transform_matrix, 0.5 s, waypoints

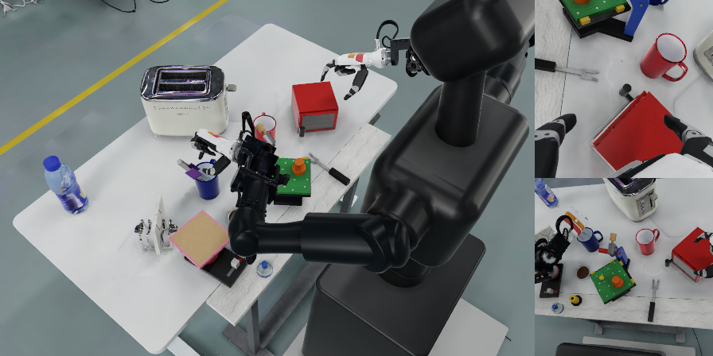R 404 -278 199, 19 64 -74, 97 1 26, 80, tips -15 81 203, -18 183 213, -23 117 143, -43 121 142, -62 127 142. L 536 152 156, 34 48 -81, 86 -51 6, 37, tips 1 117 184, 6 180 186, 14 135 130, 34 139 128, 53 146 128. Camera -84 644 1135, 37 -46 -81, -78 -63 0
right matrix: -0.174 0.966 0.193 0.404 0.767 0.010 0.642 -0.278 0.618 0.260 -0.742 0.199; gripper: 0.080; thumb: -0.015 0.081 0.203; index: -0.018 0.183 0.213; middle: -0.023 0.117 0.143; ring: -0.043 0.121 0.142; little: -0.062 0.127 0.142
left matrix: 0.383 0.859 0.339 0.536 0.712 -0.509 0.484 0.152 0.588 0.056 -0.807 0.156; gripper: 0.037; thumb: 0.001 0.117 0.184; index: 0.006 0.180 0.186; middle: 0.014 0.135 0.130; ring: 0.034 0.139 0.128; little: 0.053 0.146 0.128

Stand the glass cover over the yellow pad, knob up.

right gripper: 0.085; index: -0.018 0.182 0.213
left matrix: 0.441 0.870 0.219 0.461 0.810 -0.491 0.320 0.194 0.386 0.036 -0.922 0.174; index: 0.006 0.179 0.186; little: 0.053 0.146 0.127
